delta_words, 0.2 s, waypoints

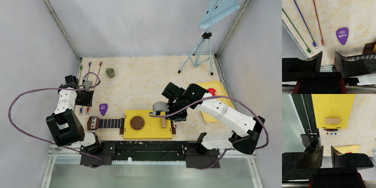R 157 749 281, -20 98 -1, 1 1 100, 27. L -383 861 420, 8 95 29, 98 -2 -20, 46. Camera 960, -4 87 50, 100 4 0

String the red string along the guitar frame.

R right 0 tipaway 0 close 1 L left 11 down 16 away 1 tipnear 1 ccw 3 tipleft 1 close 4
